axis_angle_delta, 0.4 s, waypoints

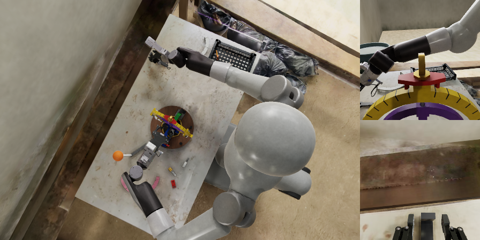R 645 -326 42, 70 -11 -71, -14 -99 1, 40. L 365 48 251, -12 -95 -27, -99 13 0, 29. Camera 256 127 1434, 6 -12 -99, -91 -42 0

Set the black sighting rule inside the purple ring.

right position: 0.8 0.0 -0.4; rotation: -0.05 0.97 -0.22 0.1; gripper: 0.0
left position: 0.0 0.0 0.0; gripper: 3.1
